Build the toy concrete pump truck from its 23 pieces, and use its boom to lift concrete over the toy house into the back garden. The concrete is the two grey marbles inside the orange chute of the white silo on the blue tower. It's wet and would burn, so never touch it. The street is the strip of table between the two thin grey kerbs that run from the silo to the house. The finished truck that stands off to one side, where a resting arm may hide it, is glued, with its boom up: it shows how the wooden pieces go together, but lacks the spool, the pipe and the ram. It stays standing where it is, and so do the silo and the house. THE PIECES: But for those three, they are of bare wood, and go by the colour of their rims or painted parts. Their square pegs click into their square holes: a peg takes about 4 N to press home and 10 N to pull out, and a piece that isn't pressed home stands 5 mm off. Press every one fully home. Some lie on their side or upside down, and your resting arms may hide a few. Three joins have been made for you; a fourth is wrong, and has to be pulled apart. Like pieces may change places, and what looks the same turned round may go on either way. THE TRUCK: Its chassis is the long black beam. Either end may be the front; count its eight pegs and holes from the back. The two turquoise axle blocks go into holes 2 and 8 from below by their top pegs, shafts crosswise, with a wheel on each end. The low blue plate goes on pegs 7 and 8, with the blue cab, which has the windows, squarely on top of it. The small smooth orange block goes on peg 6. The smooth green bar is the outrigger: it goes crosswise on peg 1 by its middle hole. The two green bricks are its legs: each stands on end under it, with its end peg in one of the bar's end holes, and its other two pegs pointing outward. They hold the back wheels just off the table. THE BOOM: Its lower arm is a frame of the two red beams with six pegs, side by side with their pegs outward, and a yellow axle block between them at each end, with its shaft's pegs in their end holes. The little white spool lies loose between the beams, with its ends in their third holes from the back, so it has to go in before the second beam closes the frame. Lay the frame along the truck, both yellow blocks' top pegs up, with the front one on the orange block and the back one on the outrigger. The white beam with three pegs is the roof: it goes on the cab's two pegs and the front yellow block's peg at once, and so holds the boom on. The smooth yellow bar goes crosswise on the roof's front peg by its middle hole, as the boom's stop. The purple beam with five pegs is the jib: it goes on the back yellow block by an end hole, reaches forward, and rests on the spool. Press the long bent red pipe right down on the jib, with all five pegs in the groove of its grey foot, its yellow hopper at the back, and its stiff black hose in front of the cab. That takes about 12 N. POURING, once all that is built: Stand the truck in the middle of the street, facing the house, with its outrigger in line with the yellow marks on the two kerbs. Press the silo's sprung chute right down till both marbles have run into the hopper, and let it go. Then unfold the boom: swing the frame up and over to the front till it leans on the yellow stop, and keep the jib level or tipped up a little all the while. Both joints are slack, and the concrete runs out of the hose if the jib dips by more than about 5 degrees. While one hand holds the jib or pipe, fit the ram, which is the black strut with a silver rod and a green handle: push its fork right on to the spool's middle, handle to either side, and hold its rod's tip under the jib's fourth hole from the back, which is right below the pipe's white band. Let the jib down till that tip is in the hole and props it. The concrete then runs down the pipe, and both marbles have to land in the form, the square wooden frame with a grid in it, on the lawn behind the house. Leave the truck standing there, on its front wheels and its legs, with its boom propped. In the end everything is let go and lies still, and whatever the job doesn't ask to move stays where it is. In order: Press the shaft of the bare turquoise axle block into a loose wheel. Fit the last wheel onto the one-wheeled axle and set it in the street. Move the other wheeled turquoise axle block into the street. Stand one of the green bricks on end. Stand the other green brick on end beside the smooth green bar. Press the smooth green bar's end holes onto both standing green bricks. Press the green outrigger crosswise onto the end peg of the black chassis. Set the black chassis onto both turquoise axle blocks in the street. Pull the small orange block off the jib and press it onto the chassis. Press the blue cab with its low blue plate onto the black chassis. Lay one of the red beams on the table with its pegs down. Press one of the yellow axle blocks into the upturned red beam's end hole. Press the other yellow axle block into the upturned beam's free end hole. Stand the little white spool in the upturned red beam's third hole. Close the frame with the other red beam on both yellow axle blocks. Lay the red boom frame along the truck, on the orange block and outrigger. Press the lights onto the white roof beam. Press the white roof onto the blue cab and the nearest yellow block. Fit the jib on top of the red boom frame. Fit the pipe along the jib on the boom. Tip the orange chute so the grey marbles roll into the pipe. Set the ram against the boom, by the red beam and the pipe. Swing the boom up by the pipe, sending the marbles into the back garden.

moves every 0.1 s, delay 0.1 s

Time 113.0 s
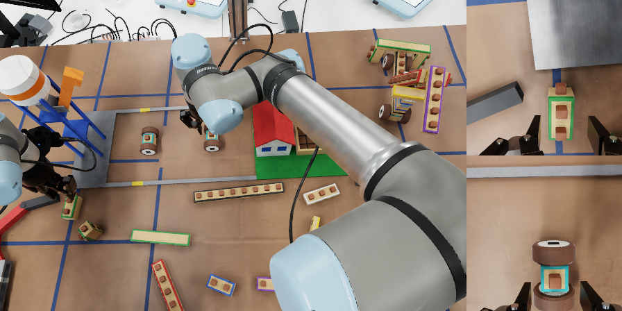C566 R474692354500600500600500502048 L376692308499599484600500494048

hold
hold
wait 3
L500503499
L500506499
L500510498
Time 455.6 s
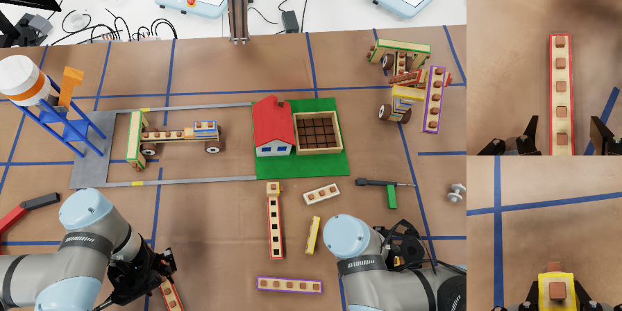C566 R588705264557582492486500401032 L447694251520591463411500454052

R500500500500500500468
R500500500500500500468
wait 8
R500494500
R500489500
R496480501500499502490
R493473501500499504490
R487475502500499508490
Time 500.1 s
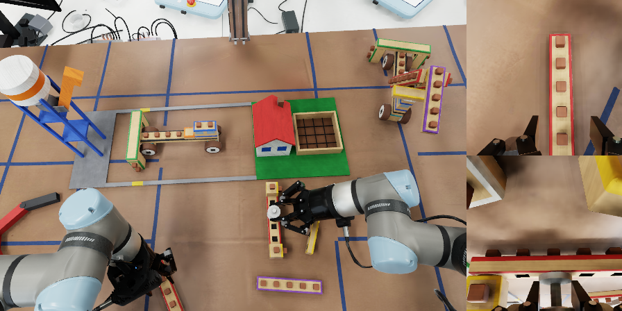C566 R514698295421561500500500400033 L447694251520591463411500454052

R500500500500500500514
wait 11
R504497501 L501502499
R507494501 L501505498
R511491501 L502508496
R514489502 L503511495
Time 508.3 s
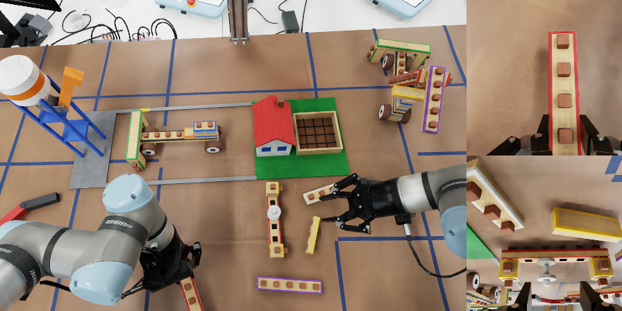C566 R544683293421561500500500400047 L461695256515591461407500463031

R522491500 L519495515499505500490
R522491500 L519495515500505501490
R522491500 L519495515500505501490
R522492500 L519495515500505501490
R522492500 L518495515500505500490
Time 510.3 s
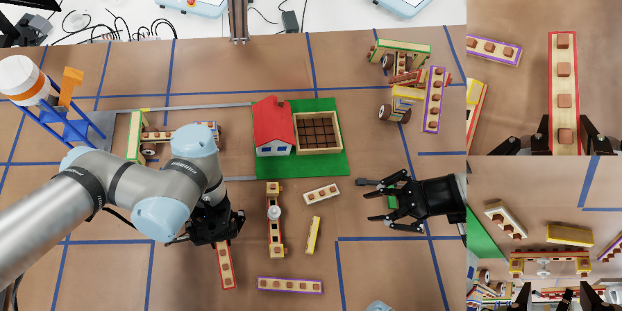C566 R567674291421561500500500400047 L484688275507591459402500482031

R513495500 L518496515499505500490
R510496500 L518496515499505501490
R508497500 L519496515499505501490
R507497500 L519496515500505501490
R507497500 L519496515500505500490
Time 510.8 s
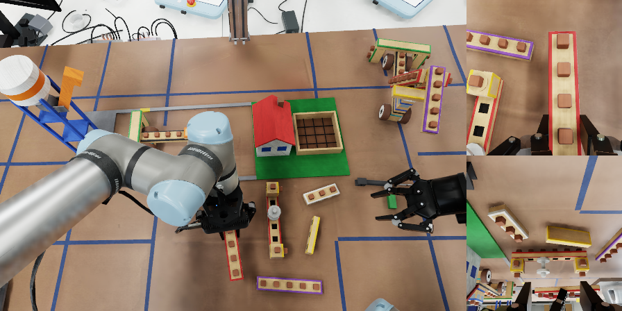C566 R570673291421561500500500400047 L489686279505591458401500487031

R507498500 L519496515500505500490
R507498500 L518496515500505500490
R506498500 L514497511500503500490
R504499500 L513497510500503500490
R503499500 L513497510500503501490
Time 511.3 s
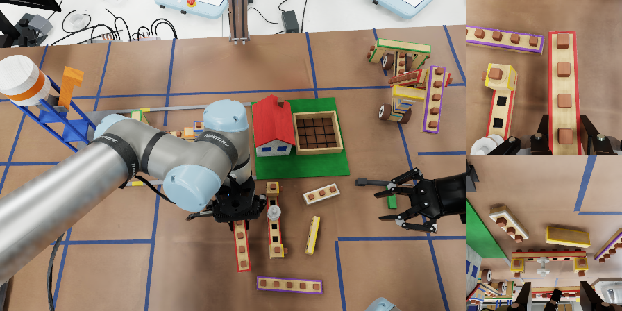C566 R572672291421561500500500400047 L494685284503591458400500491031

R502499500 L513497510500504501490
R502500500 L513498510500504501490
L512498509500504500490
L511498509500503500490
L510498508
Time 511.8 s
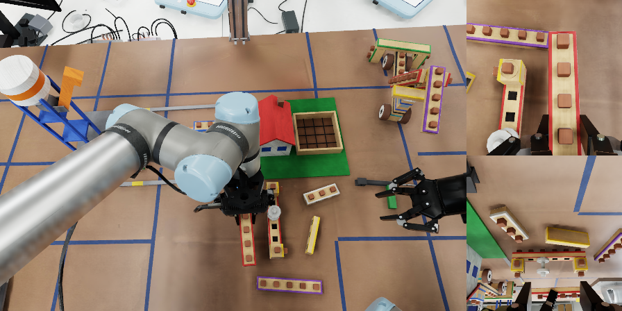C566 R572672291421561500500500400047 L498684287502591458400499495031

L510499507499502500490
L509499506499502500490
L508499505
L507499505500502500490
L507499504
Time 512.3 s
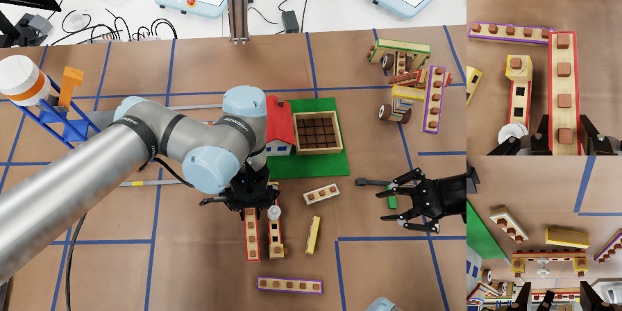C566 R573672291421561500500500400047 L501683289501591458400500497031

L506500504500502501490
L506500503
L504500503
L504500502
L504501502500502500490
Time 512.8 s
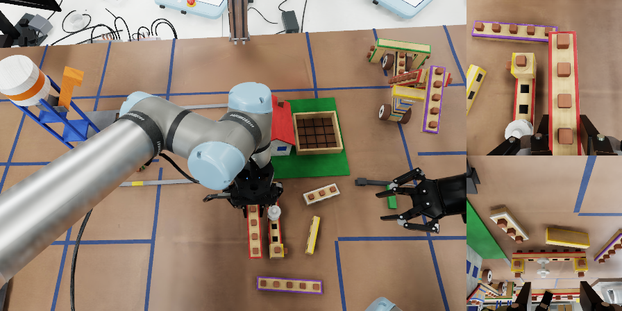C566 R573672291421561500500500400047 L503682291500591458400499498031

L504501502
L504501502
L503501502
L503500502
L503500502
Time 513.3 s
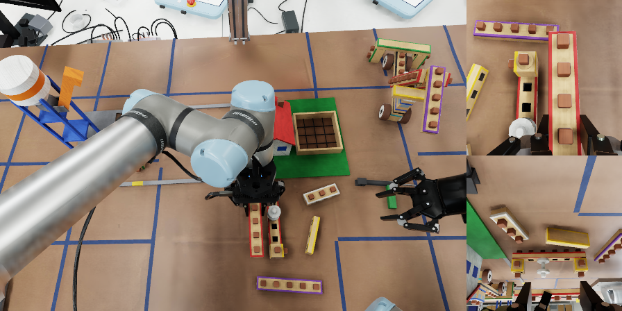C566 R573672291421561500500500400047 L504682291500591458400500499031

L503500502
L504501502
L504501502500501501490
L504501502
L503501501
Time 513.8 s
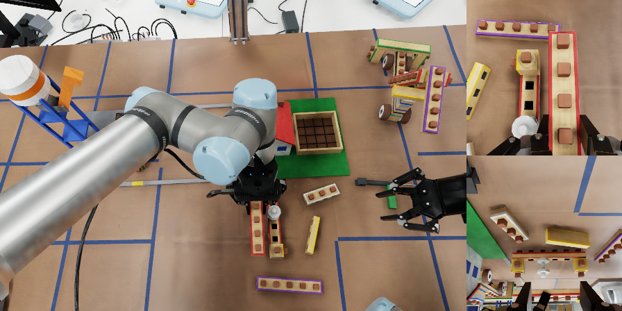C566 R573672291421561500500500400047 L505682292500591458400500500031

L502501500
hold
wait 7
L505500500
L509501500
L510501500
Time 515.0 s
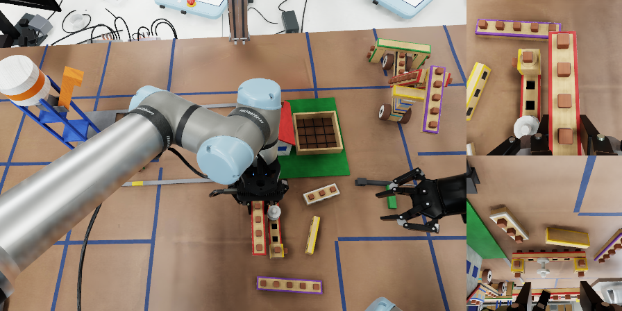C566 R573672291421561500500500400047 L505682292499591458400499500031

L512502500
L513502500
L513503500
L513503500
L513503500
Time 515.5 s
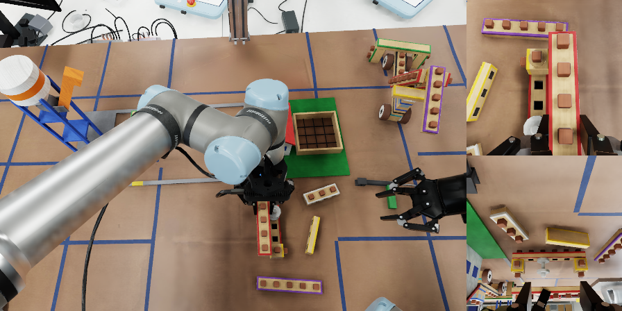C566 R573672291421561500500500400047 L509683292499591458400499500031

L512502500
L511502500
L510502500
L509501500
L507501500
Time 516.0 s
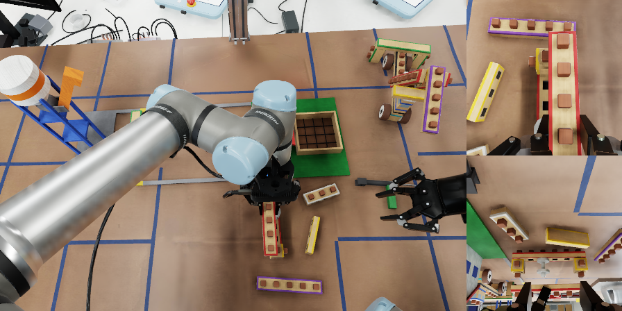C566 R573672291421561500500500400047 L512684292499591458400499500031

L507501500
L506502500
L505503500
L505503501
L505503501
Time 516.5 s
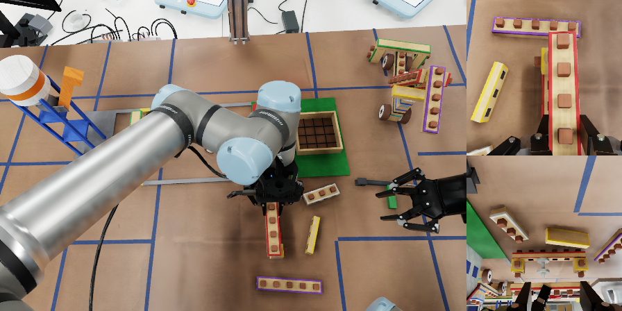C566 R573672291421561500500500400047 L514684292499591458400499500031

L504503501
L504502500
L504502500
L504502500
L504502500
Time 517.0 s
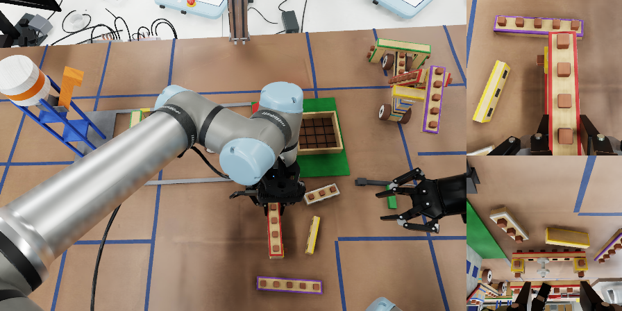C566 R573672291421561500500500400047 L515685292499591458400499500031

L504502500
L503502500
L503502500
L502503500
L501503500
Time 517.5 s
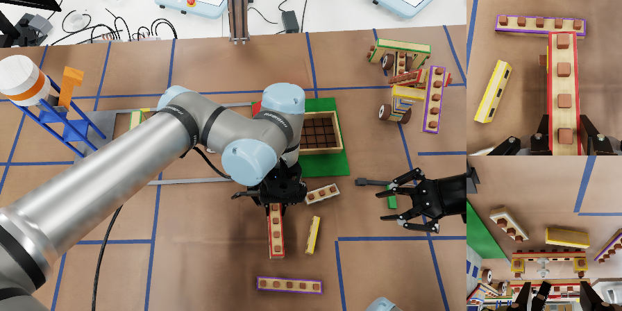C566 R573672291421561500500500400047 L516686292499591458400499500031

L501503500
L501502500
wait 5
L500501500
L499502500
L499503500
L499504500
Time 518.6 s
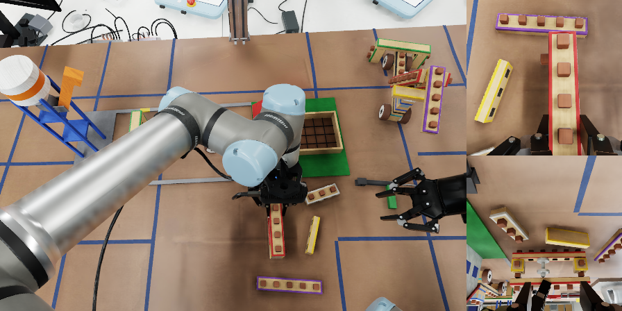C566 R573672291421561500500500400047 L516687292499591458400499500031

L499504500
L500504500
L500504501
L500504501
L499504500
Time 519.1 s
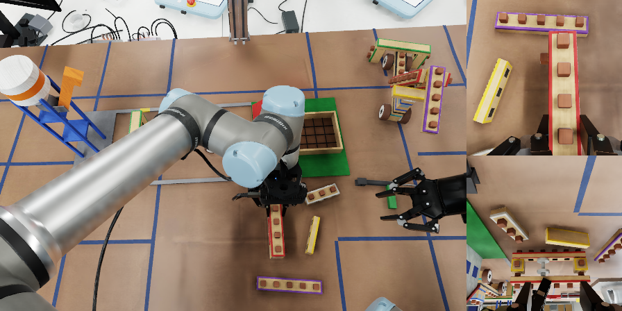C566 R573672291421561500500500400047 L516688292499591458400499500031

L499504500
L499504500
L499503501
L499503501
L499503501
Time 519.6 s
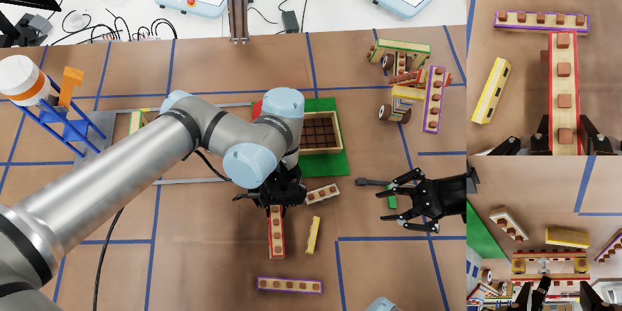C566 R573672291421561500500500400047 L516689292499591458400499500031

L499504501
L499504501
L499504501
L499504501
L499503501
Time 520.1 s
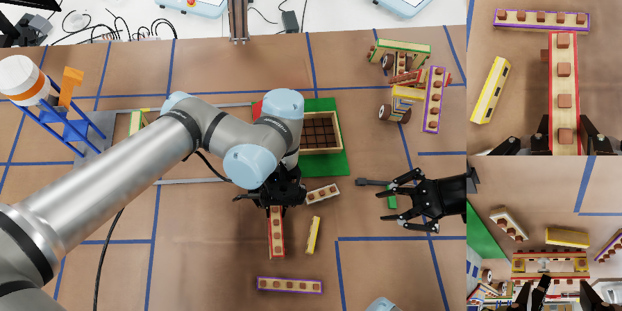C566 R573672291421561500500500400047 L516690292499591458400499500031

L499502501
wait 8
L499501500
hold
L499502500
L499502500
L499502501
L499502501
L500500500
hold
hold
hold
hold
hold
L500495500
L500490500
L498485501501499499490
L497480504502498498490
L496476505503497497490
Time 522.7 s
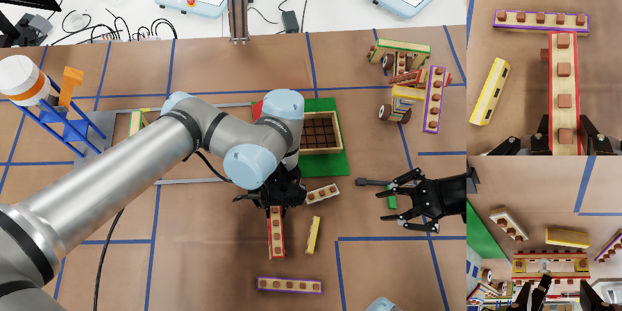C566 R573672291421561500500500400047 L516689291499591458400499500031

L495479505503497497490
R497499501499501500540 L492481506505495496490
R493498503498501499540 L490482508506493494490
R490497504497501499540 L487482510507492493490
R488497505497501499540 L486482511508491492490
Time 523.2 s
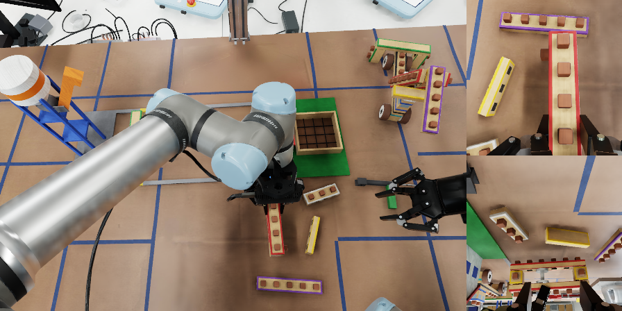C566 R572672291421561500499499400054 L515683293504592461400503496031

R485496506496501498527 L486484511508492492490
R483495507495502498511 L487486510507492493490
R480494508494502497500 L488488509507493494490
R479494508493502497500 L489489509506493494490
R478494508493502497500 L490489508506494494490
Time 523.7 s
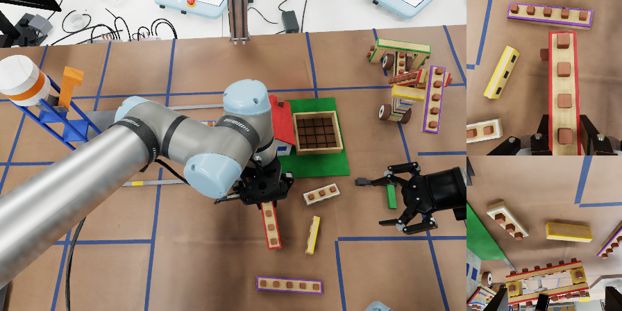C566 R567671293422563498498494400087 L511679296514594469401511488031

R478494509492502497500 L490489508506494494490
R477494509492502497500 L490489508506494494490
R482495507494502498500 L492491507504495496490
R482495507494502498500 L492491507504495496490
R482495507494502498500 L492491506504495496490
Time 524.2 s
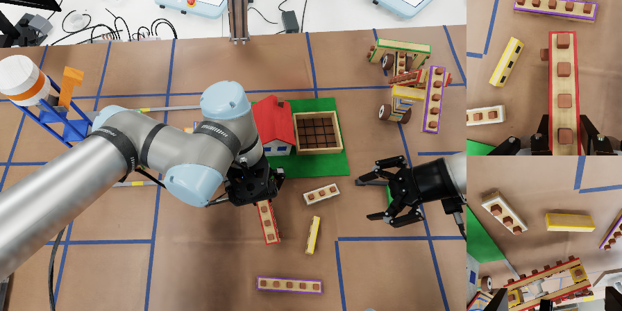C566 R561670295424565494496486401087 L508677298522594475403518483031

R480495508494502497500 L492491507505495496490
R479495508493502497500 L491491507505495495490
R478494508493502497500 L491491507505495495490
R477494509492502497500 L491490507505495495490
R477494509492502497500 L491490507505494495490
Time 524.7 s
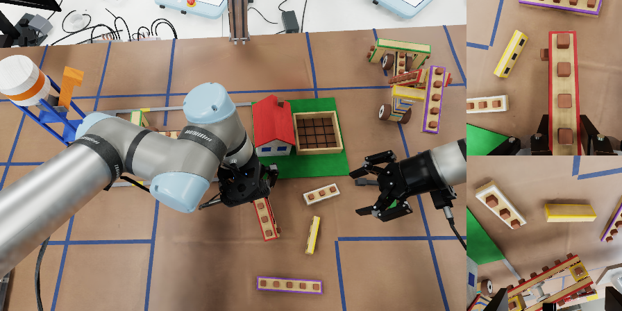C566 R555668297426566491493479402087 L506675300527594480405523479031

R477494509492502497500 L491490507505494495490
R477494509493502497500 L491490507505494495490
R477494508493502497500 L491490507505494495490
R477494508493502497500 L491490507505495495490
R477494508492502497500 L491491508505495496490
